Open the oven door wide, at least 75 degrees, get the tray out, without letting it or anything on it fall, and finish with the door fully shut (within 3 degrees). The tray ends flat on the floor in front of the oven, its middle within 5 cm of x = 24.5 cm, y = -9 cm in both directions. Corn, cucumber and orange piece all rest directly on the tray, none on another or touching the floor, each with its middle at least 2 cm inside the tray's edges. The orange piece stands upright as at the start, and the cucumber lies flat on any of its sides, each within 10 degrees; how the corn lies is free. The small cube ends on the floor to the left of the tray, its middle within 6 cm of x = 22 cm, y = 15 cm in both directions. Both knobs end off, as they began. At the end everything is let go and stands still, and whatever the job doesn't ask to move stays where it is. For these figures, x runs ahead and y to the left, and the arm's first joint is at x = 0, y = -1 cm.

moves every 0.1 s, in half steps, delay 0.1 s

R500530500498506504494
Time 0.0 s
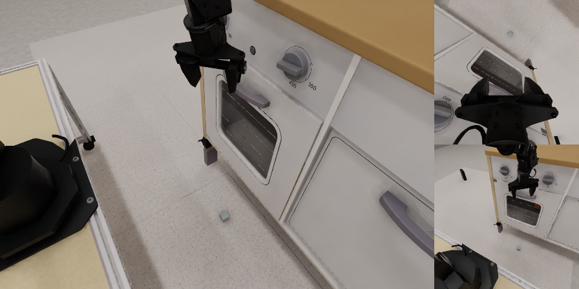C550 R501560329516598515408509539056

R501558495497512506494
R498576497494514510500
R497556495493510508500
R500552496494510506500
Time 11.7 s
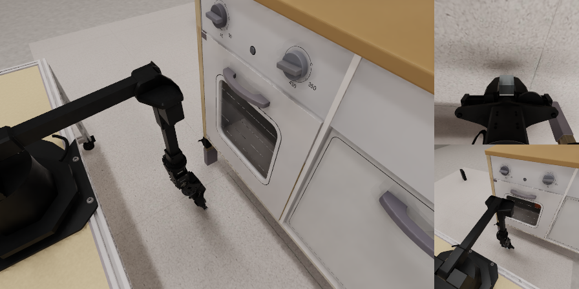C550 R485674342521596518435500576022

R456496532502478499500
R446496535502474499500
R437496536500472500500
R430496542502468499500
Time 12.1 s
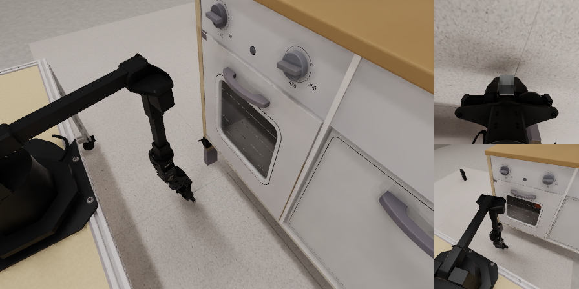C550 R475674348519596521425500566022

R430496542503468498500
R437498536502470496500
R442510535502470496500
R446520531503474498500
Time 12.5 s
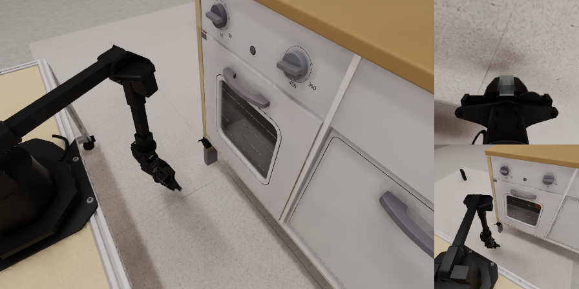C550 R464673355516595526414501550022

R449522524503478498500
R463518516503484498500
R480520509502490499500
R490526503
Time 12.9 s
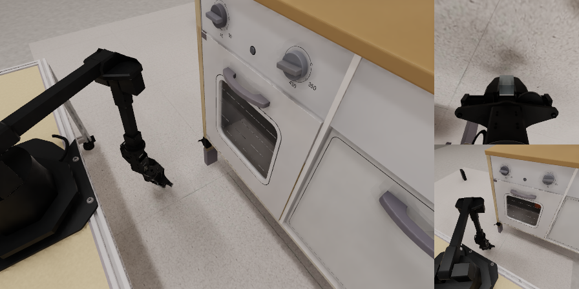C550 R457677359514595530409501541022

R493528499
R491524500498496501500
R491520500
R493518499
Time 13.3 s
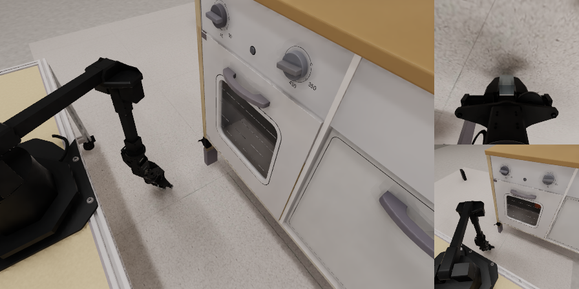C550 R457681360514594531408501540022

R493518499
R495514499498496501500
R497506499500498500500
R501500497
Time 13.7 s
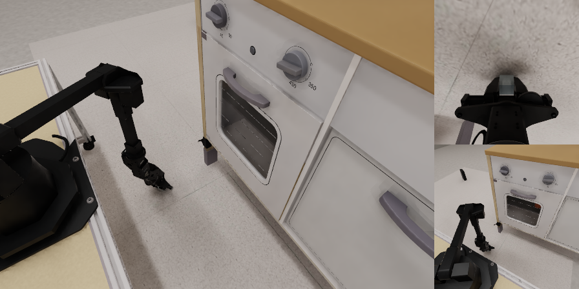C550 R456684359514594530408501540022

R499498498500500500522
R499500498500500500522
R497500499500498500515
hold
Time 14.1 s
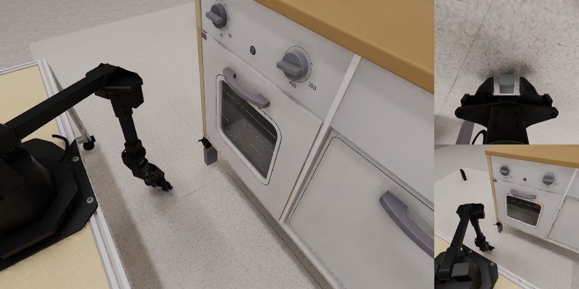C550 R456684359514594530408501540043

hold
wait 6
R508456498501486495500
R515412498504470491500
R532388496506470487500
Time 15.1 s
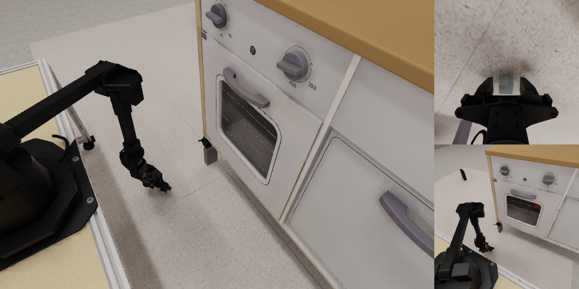C550 R454677357512595530404503527043

R551384496512476484500
R558388485511482482500
R562392479512486481500
R562392479515486478500
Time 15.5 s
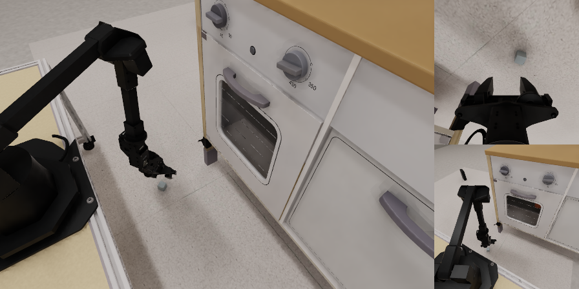C550 R464656355516590540401513511043

R563392478516486475500
R561392477516488472500
R562392476516490468500
R560398475515490466500
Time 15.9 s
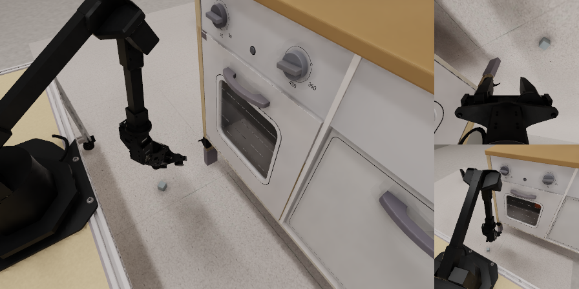C550 R473638352526583550404528502043

R556402477515490466500
R554408478514492464500
R552410477513492463500
R547416478510494462500
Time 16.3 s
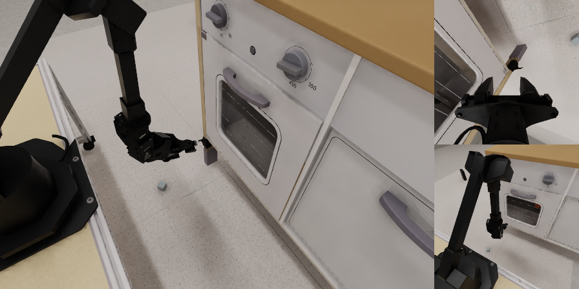C550 R483620348539570561414550498043

R545418479508496461500
R541422479506494462500
R539424480506494462500
R539426480505496460500
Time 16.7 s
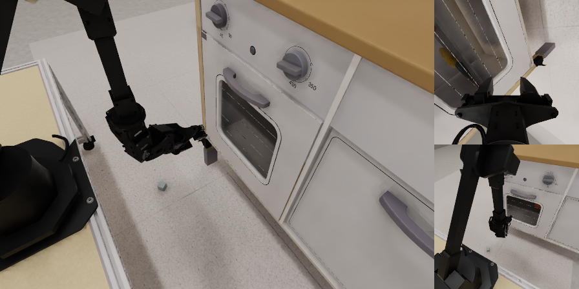C550 R492603344553552567432573496043

R539428480505496460500
R535430480503496461500
R535432480501498461500
R534432483501496461500
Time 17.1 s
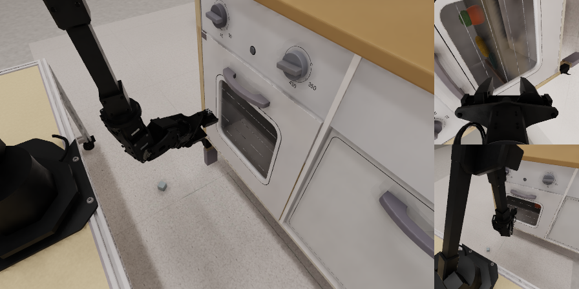C550 R499590341562535570455589495043

R532434484501496461500
R533432486500498459500
R533432488499496457500
R535446510499496466500
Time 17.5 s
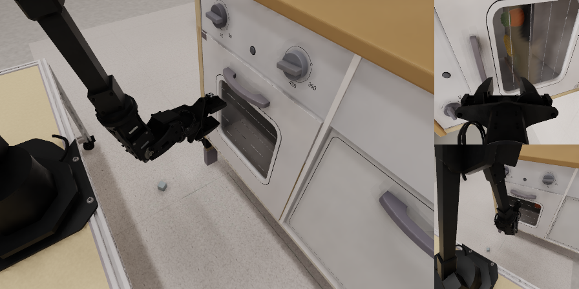C550 R504578340566519573480598493043

R535466521499498478500
R527480524499496487500
R522492522499498494500
R519502521
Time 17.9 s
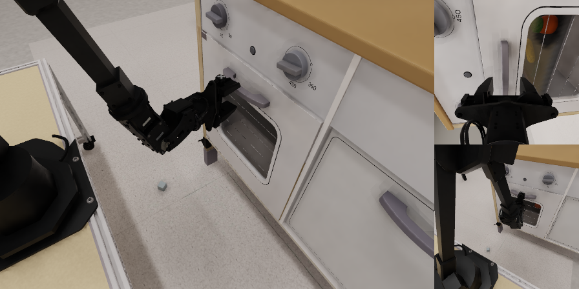C550 R510572342567510573493599493043

R518504520
R513508515
R511508512
R511508512499502503500
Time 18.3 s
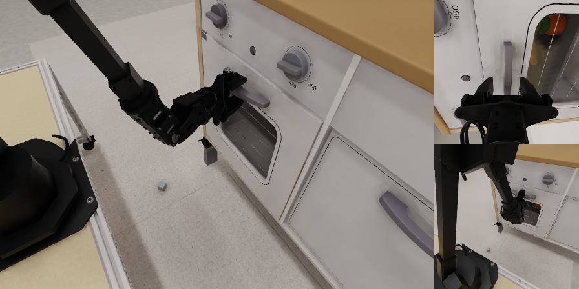C550 R513573346567510574493600493043

R511506512
R505502504
R499500498
R499500498501500502460
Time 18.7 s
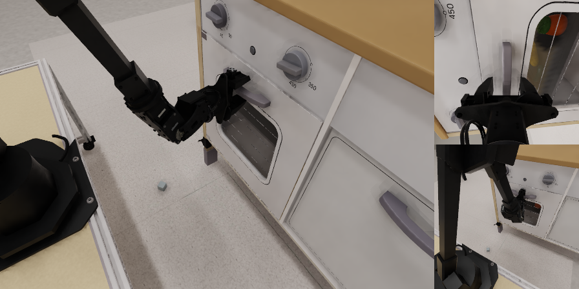C550 R514573347567510573493599493043

R499502498501500502460
R499500498501500502472
R501500497499500498489
R502500499499500498489
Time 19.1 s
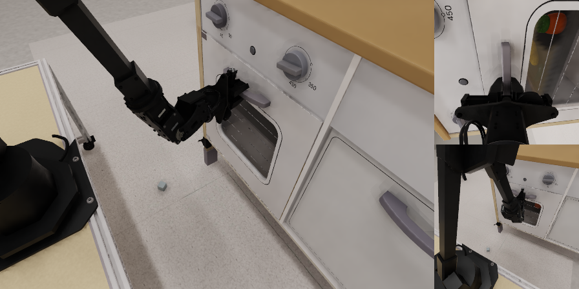C550 R514573347567510573491599495013

R502500499499500498489
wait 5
R476498491499514498490
R451496487502528499490
R438498485500532500490
R437500490498528501490
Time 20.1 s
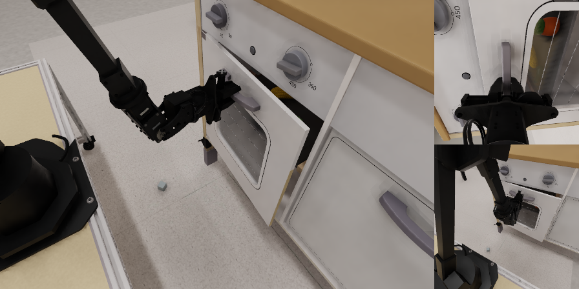C550 R508573344579508561492600497012

R437500494498524501490
R437500499498522501490
R439502502497520502490
R441500506497518502490
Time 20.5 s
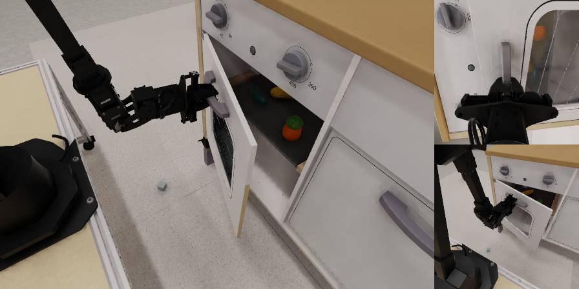C550 R498573342590509543491600499013

R442500508497516502490
R442500512497514499490
R443500517496514498490
R441498522496514498490
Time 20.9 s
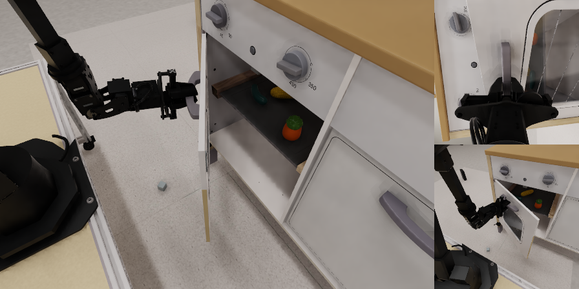C550 R490573342596510527490599501013

R440500527496512498490
R437500531496512498490
R430500538496512498490
R424500548495510499490
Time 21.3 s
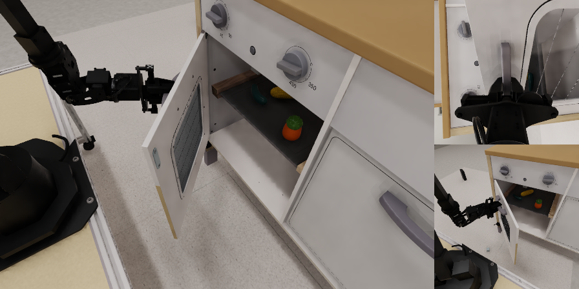C550 R481573344599510508490599503013

R423500558495510499490
R423500567496508500490
R433502561496502500490
R437500568495500499490
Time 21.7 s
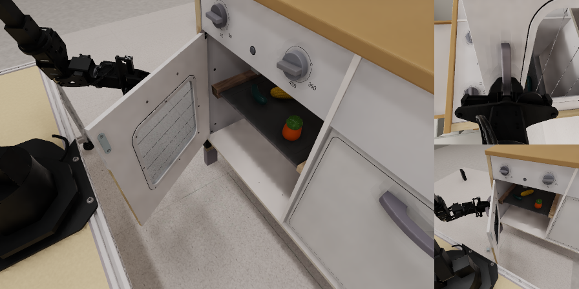C550 R471573350599509489491599505013

R439500574493500499490
R443502574494498501490
R454502561494490501490
R460502559495488503490
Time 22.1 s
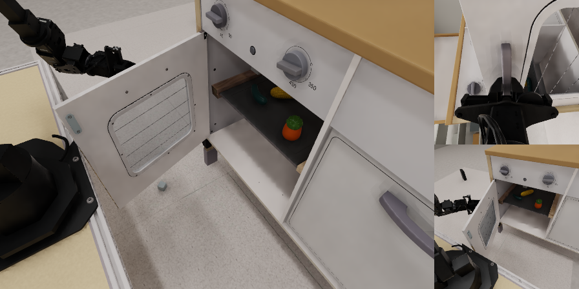C550 R464573357597507478494600505013

R465500557495490503490
R468502553495490503490
R470502549496490505490
R474502543494490506490
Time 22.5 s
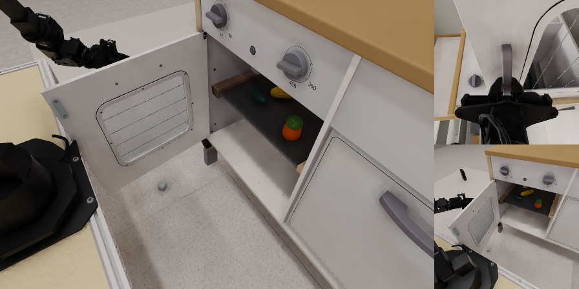C550 R461572362596506474495600505013

R476502539494490506490
R476502539494488506490
R479502535494488506490
R485502530496486505490
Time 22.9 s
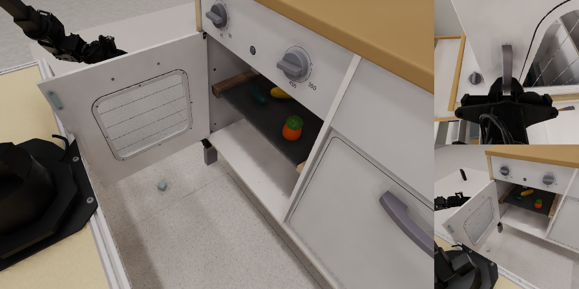C550 R460572364596507472494600505013

R491502524499484505490
R492502523499486505524
R491502524498486504524
R489502518504490502518
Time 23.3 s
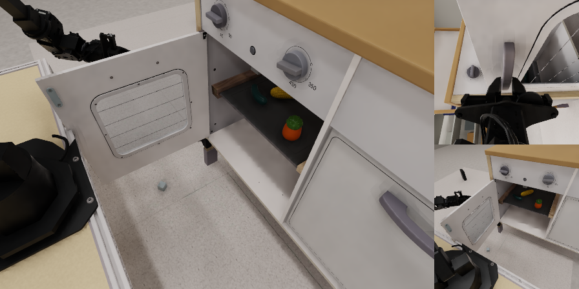C550 R458573368597509479491600500033

R498498504
hold
hold
R498500504
R499500503
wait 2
R498498504
R498498504
hold
R483496510509484500506
R467490519515468503506
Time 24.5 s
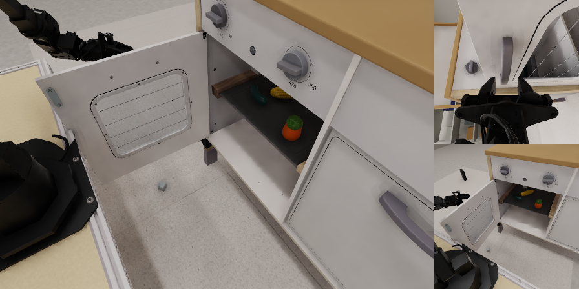C550 R458573370598510483490600502038

R466478517521464504500
R473470513526468506500
R491462505530476508500
R506454499533480509500
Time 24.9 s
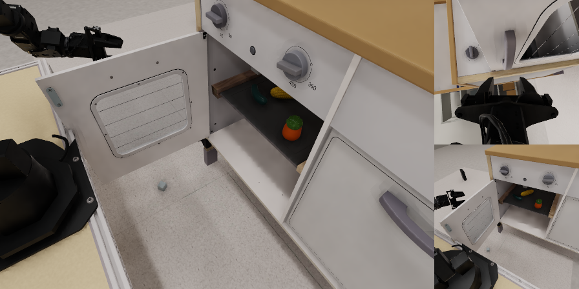C550 R453569373599514508485598514041

R516448496535484510500
R523448492536488511500
R522448490536490511500
R525450488536490511500
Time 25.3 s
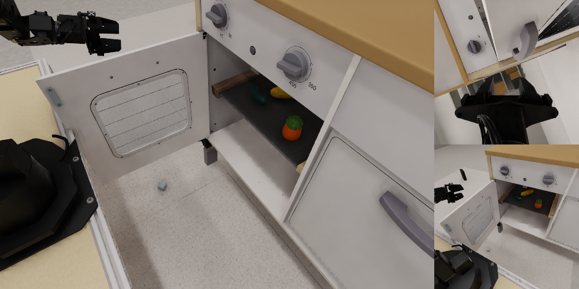C550 R454560373595518524475591534041

R527450487538490510500
R531452482537492509500
R541456474537494509500
R548462468539494508500
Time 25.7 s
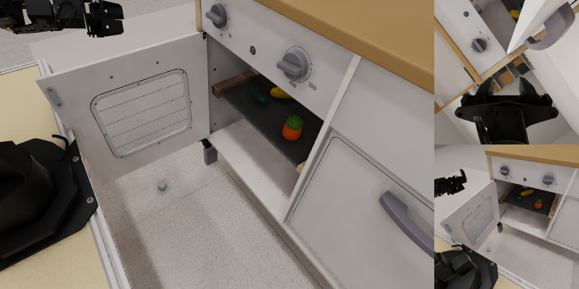C550 R459551371591517537465577552041

R558474456533498506500
R564486447529504506500
R561490449524506505500
R561498449519508505500
